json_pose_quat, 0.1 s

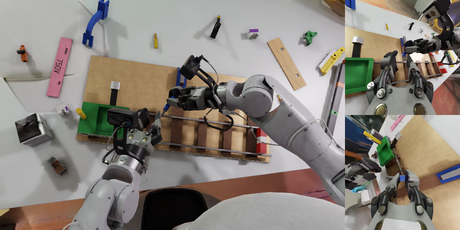R 387 88 92, 10 84 -54, 72 -43 -54, 12. L 331 141 129, 86 -40 -32, -25 -87 42, 22. Camera 155 195 868, 23 -14 -96, -3 -99 14
{"right": {"position": [0.387, 0.088, 0.092], "rotation": [0.422, -0.815, -0.323, -0.230], "gripper": 0.012}, "left": {"position": [0.331, 0.141, 0.129], "rotation": [0.252, 0.813, 0.011, 0.526], "gripper": 0.022}}

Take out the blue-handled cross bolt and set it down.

{"right": {"position": [0.408, 0.103, 0.092], "rotation": [0.373, -0.769, -0.456, -0.248], "gripper": 0.000}, "left": {"position": [0.379, 0.178, 0.144], "rotation": [0.221, 0.832, -0.025, 0.509]}}
